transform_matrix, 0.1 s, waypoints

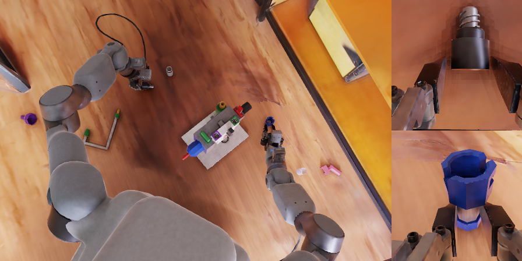R 565 -121 24, 77 39 -50, 46 -89 1, 21. L 466 450 25, 8 -16 -98, -90 -44 0, 41. Camera 122 3 1427, 19 10 -98, 46 -89 0
right matrix: 0.441 0.458 0.772 0.565 0.235 -0.889 0.393 -0.121 0.866 0.008 -0.499 0.024; gripper: 0.021
left matrix: 0.433 -0.897 0.083 0.466 -0.883 -0.441 -0.162 0.450 0.182 -0.003 -0.983 0.025; gripper: 0.041

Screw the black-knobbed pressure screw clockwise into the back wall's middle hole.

right matrix: 0.441 0.457 0.773 0.565 0.232 -0.890 0.393 -0.121 0.867 0.006 -0.498 0.024; gripper: 0.000
left matrix: 0.412 -0.902 0.131 0.466 -0.894 -0.428 -0.132 0.450 0.175 -0.063 -0.983 0.025
